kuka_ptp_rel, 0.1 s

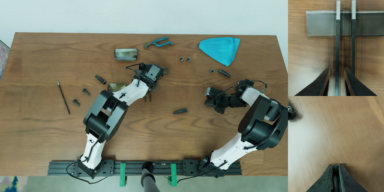R joints -28 114 63 -43 -35 -99, 317 -313 15, 21 53 -82, 93 -37 0, 8. L joints -36 124 82 -25 -16 -32, 423 11 28, 48 1 -88, 2 -100 0, 22. Camera 33 34 909, 34 -2 -94, 0 -100 2

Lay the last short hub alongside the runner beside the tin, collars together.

R: PTP_REL {A1 0.06, A2 -1.79, A3 -0.10, A4 -0.77, A5 0.14, A6 0.09}
R: GRIP(0.0)
L: PTP_REL {A1 -0.02, A2 -0.60, A3 0.16, A4 -0.47, A5 -0.02, A6 0.00}
L: GRIP(22.3)
